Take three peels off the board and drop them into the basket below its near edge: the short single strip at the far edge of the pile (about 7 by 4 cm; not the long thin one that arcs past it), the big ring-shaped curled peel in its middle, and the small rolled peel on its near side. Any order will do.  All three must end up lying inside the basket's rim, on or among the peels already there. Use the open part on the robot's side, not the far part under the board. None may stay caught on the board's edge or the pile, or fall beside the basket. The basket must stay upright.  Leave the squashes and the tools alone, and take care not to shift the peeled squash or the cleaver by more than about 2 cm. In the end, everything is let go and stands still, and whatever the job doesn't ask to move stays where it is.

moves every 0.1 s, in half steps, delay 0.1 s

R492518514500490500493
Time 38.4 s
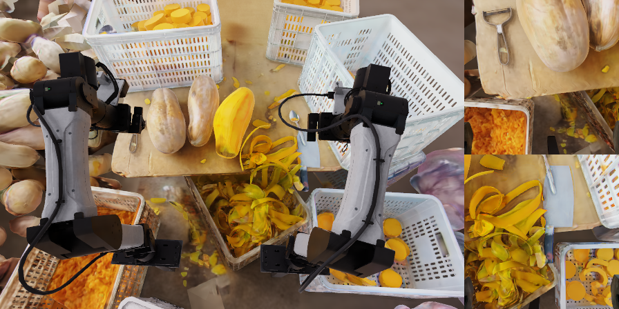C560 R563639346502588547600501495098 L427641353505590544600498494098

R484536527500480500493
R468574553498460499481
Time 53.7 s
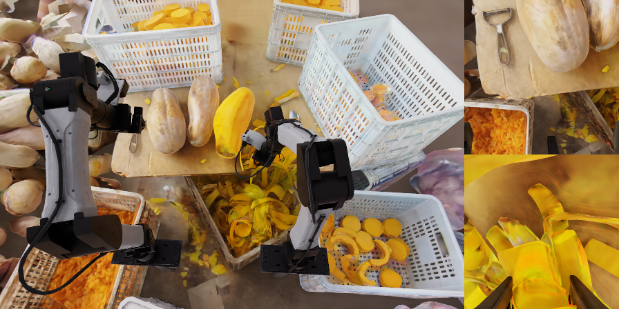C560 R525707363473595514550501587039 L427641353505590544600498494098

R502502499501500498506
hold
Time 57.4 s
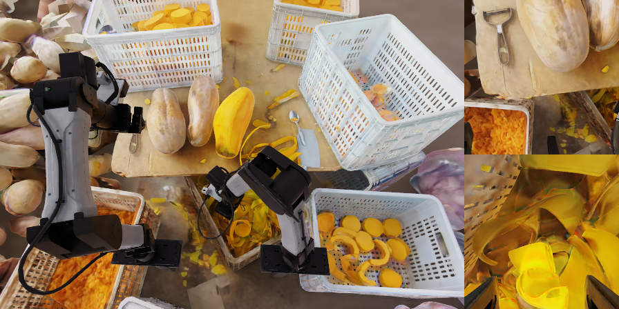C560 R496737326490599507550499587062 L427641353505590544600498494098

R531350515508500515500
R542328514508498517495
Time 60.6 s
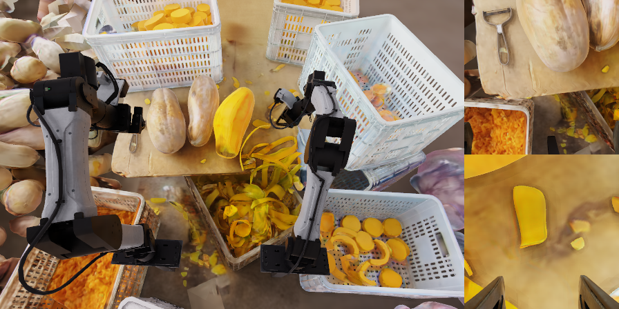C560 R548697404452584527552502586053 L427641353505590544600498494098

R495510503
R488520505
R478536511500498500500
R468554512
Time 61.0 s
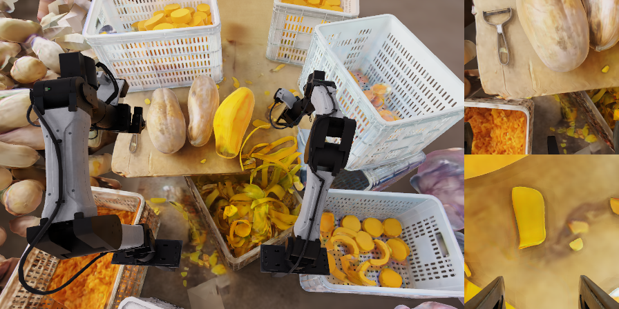C560 R547697405452583528551501586053 L427641353505590544600498494098

R459568511
R460572509496498501500
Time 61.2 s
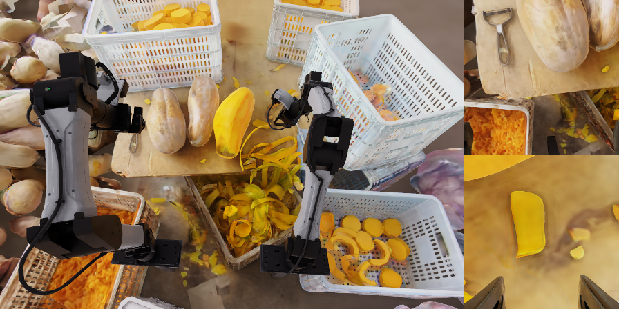C560 R545700406452583527550500587053 L427641353505590544600498494098

R466562511
R473552513
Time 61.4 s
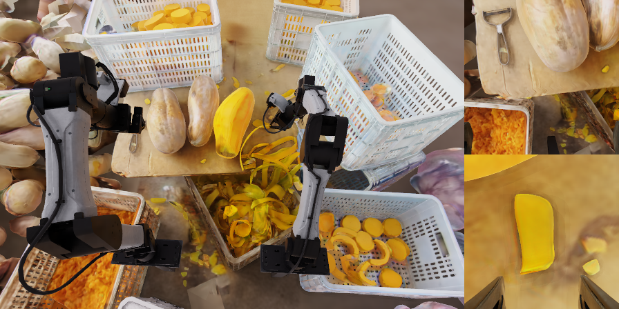C560 R541705406451583525548501588053 L427641353505590544600498494098

R481542509
R486534506
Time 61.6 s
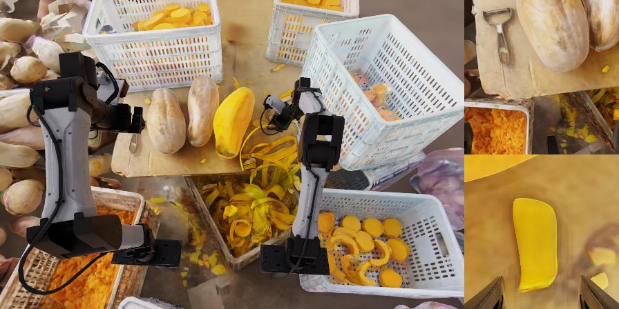C560 R539708407451583525547501588053 L427641353505590544600498494098

R491528504
R493526502
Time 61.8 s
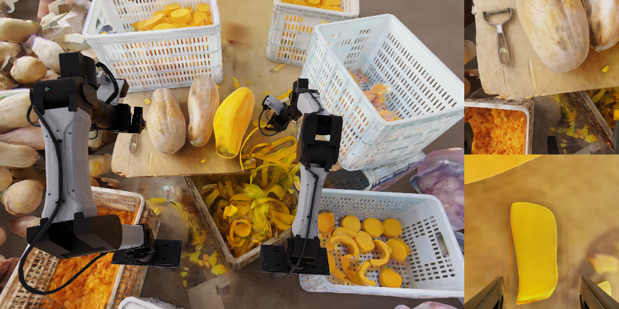C560 R538710408451583526548501588053 L427641353505590544600498494098

R496524499497504497495
R497522497497504497495
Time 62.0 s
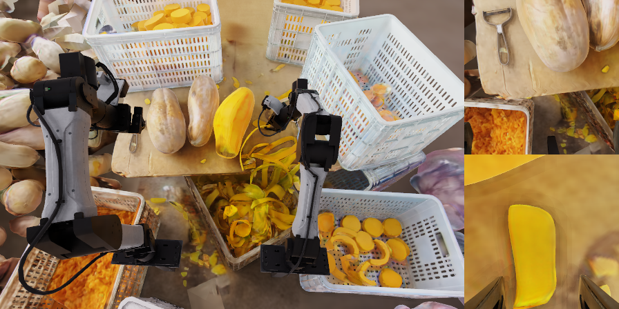C560 R538710408451583526548500588052 L427641353505590544600498494098

R497520495496504499492
R497520495496504499492
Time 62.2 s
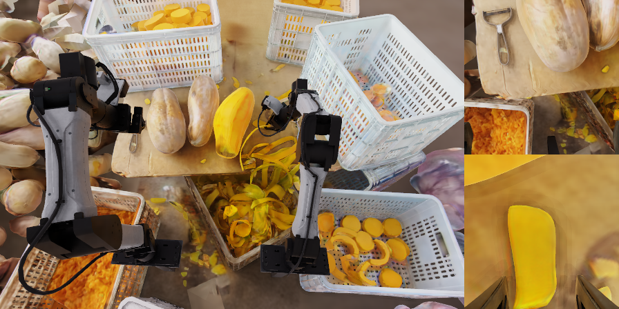C560 R538710408451583526548500588047 L427641353505590544600498494098

R499520496496504499492
R499520496496504499492
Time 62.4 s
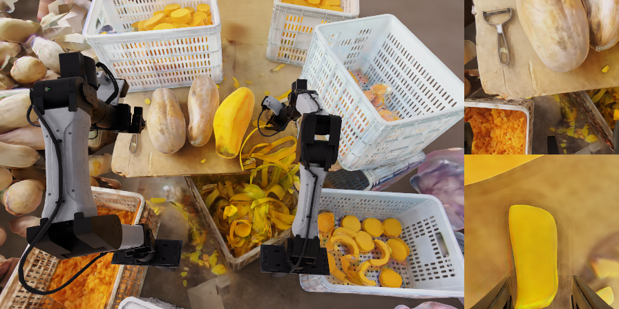C560 R538711408451583526548501588041 L427641353505590544600498494098

R499516496497502497492
R501512498497502497492
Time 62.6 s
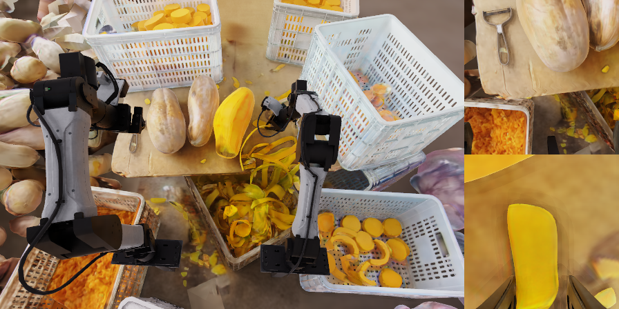C560 R538712408451583526548501588035 L427641353505590544600498494098

R502506499499502498492
R502504499499502498492
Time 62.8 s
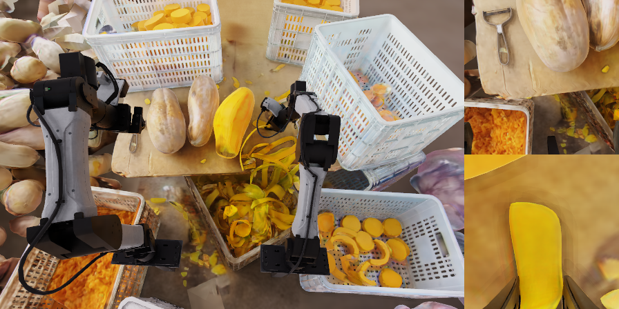C560 R537712407451583526549502587030 L427641353505590544600498494098

R502502499501500498492
R502500499501500498495
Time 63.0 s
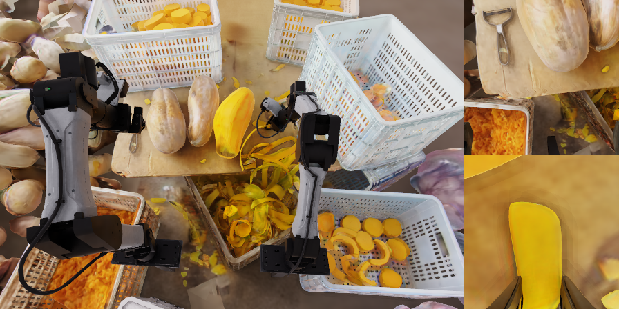C560 R537713407451583526549502587028 L427641353505590544600498494098

R502500499501500498495
R502500499501500498506
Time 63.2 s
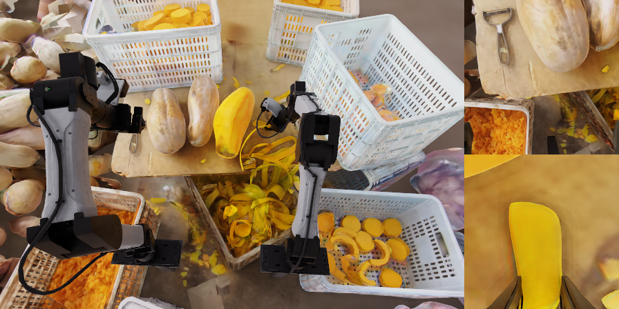C560 R537713407451583526549502587028 L427641353505590544600498494098

hold
R506480500
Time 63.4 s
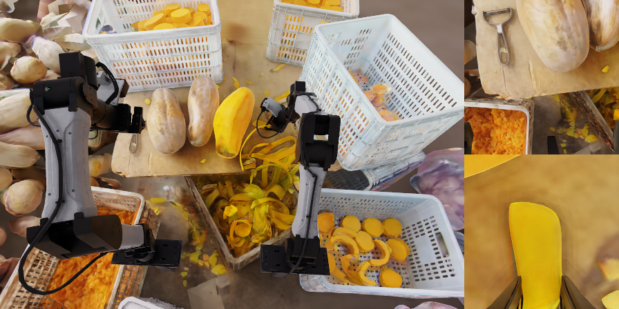C560 R537713407451583526549502587028 L427641353505590544600498494098

R509460498
R535426495
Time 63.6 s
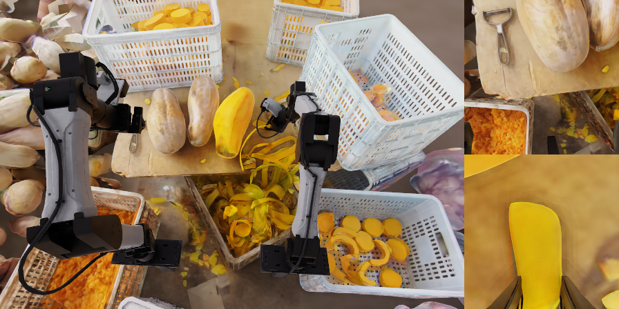C560 R537713407451583526549502587028 L427641353505590544600498494098

R561392490
R575362463502498499500
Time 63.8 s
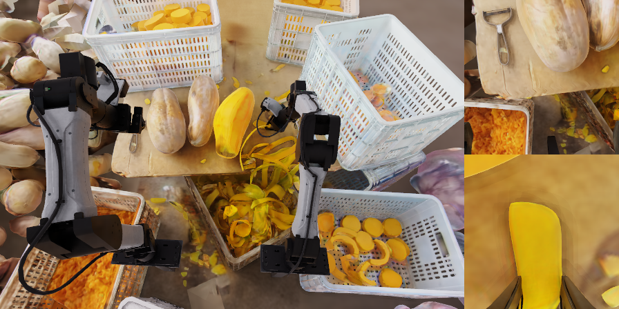C560 R538711407452584524549503587028 L427641353505590544600498494098

R588342440503498497500
R541370385500496494500
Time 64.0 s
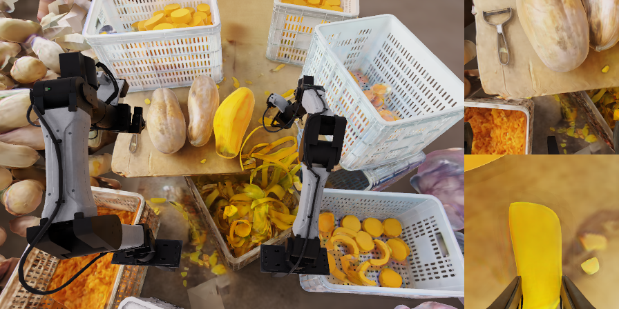C560 R545705405453585524551504586028 L427641353505590544600498494098

R488402351501494490500
R445442327497492489500
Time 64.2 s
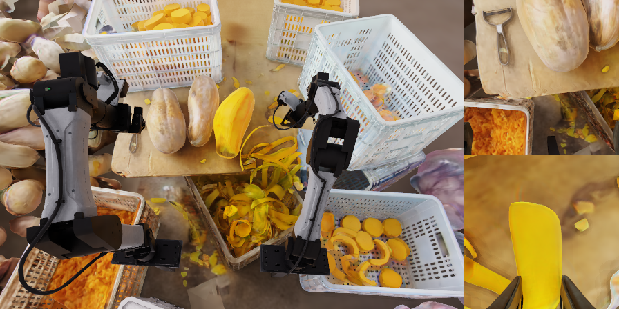C560 R551697396455586523553504585028 L427641353505590544600498494098

R429462341502490486500
R435470361508494486500
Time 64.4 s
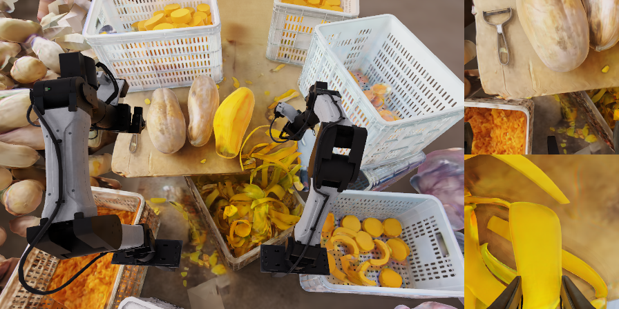C560 R545694379457589517550508586028 L427641353505590544600498494098

R443476363508500486500
R447476364508504486500
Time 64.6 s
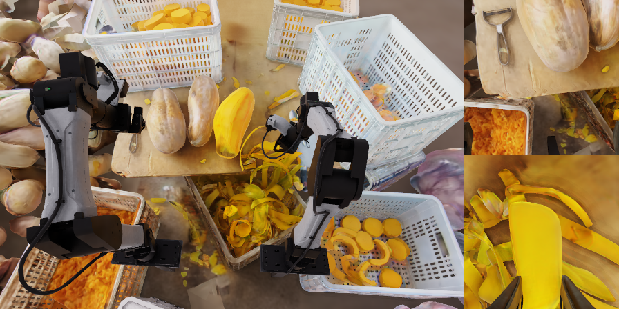C560 R539694365461591514547507588028 L427641353505590544600498494098

R444476366506504485500
R442492367504504485500
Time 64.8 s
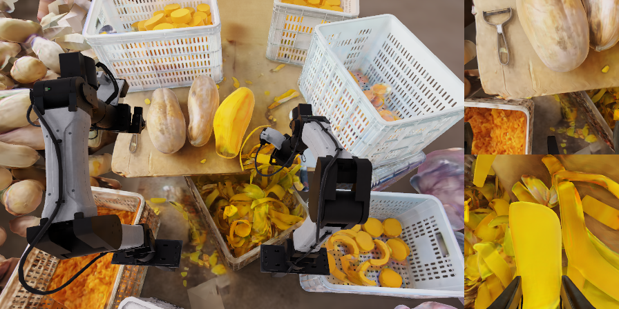C560 R534694352465593513547505588028 L427641353505590544600498494098

R442510367502506486500
R443554386499510487500
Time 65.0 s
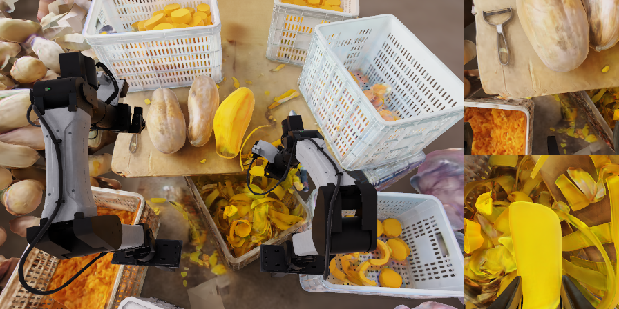C560 R529694340469594513545503589028 L427641353505590544600498494098

R443586409499512489500
R448620454500514492500
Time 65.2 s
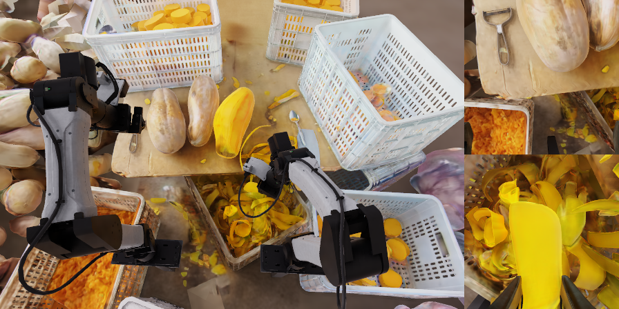C560 R524700327473596509543503590028 L427641353505590544600498494098

R450634492507516496500
R452622524512516501500
